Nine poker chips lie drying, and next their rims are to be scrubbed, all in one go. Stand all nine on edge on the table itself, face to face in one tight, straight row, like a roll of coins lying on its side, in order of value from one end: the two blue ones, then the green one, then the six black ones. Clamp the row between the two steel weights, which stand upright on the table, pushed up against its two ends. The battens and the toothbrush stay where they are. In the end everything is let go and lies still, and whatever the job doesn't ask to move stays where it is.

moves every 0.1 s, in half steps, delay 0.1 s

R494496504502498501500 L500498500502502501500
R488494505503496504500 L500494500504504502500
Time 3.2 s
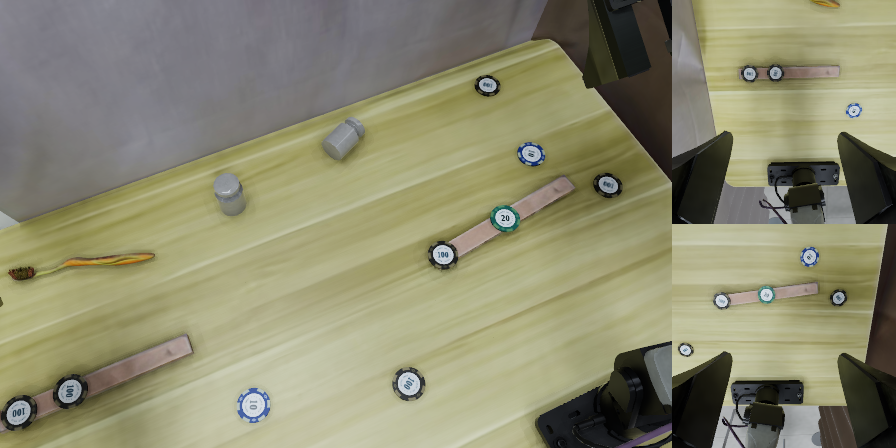C564 R566598340481588544591499541087 L427597279480587546592500539087

R470502514508492506500 L497512501502510501491
R455510522514488507500 L498528504500518500491
R434526529517484511500 L497550505501524498475
R425530534522484514500 L495558506506526501480
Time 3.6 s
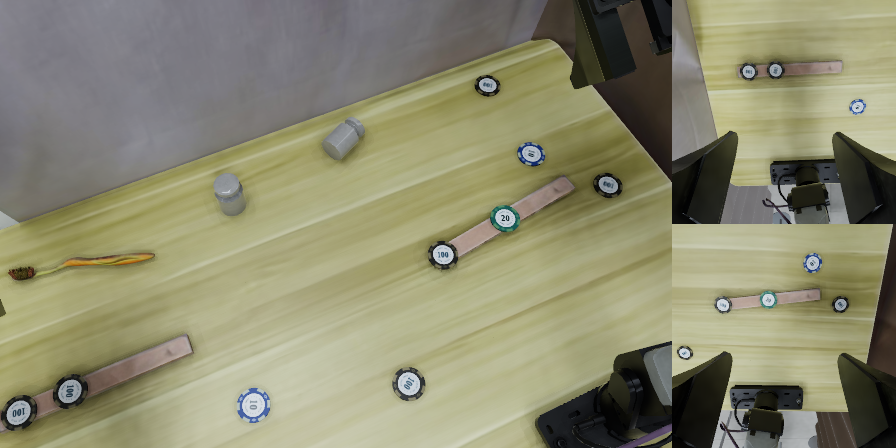C564 R563601341479588544590499544087 L426602279483589543593500536075

R432516533526486515500 L495550509512526504488
R430512536529488517500 L495546513515526505493
R426512541530488520500 L493548519516526508494
R419520540529488519500 L491558518515526505500
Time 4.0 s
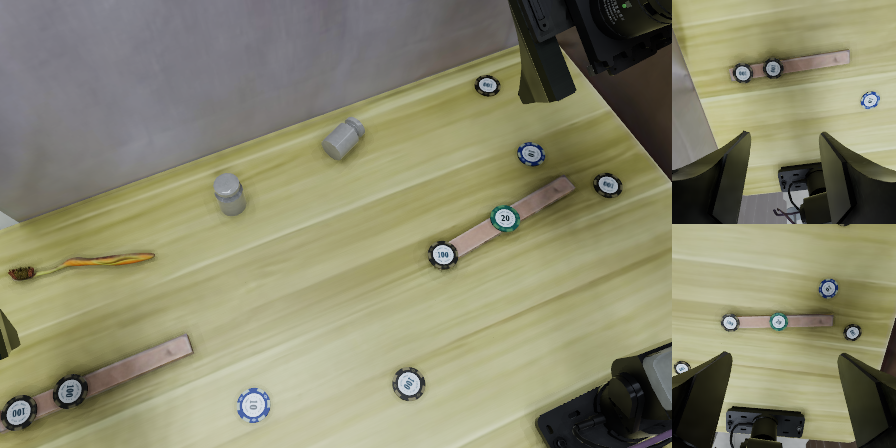C564 R554610345473584546586499552087 L426615278490590542596499526055

R440504535525492517500 L491534518515522505500
R439502536524492519500 L490532520515520505500
R436506537526492520500 L490538520515522505500
R424522535526488520500 L495560515512524504500
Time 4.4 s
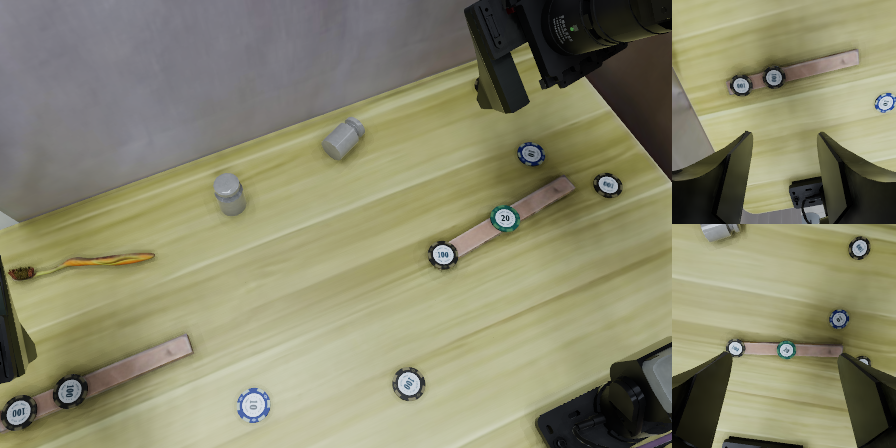C564 R546617350467580551583498556087 L425625278493590543598499518053

R439508527521490517500 L495538513512518504500
R438502534521490520500 L494536517513518505500
R431506539523490521500 L490540520515520505500
R418532537521486520500 L492560516513522505500
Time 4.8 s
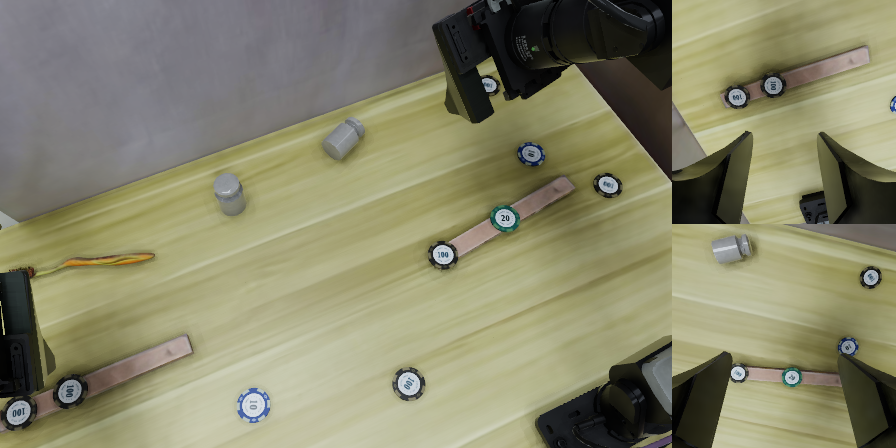C564 R538622353461574555580498560087 L425636279497590544599498510053

R432524528514488516500 L493540514512518504500
R431524535515488519500 L491540518512518504500
R427522537517488520500 L489550521512518504500
R417536536518484522500 L492574516509520500500
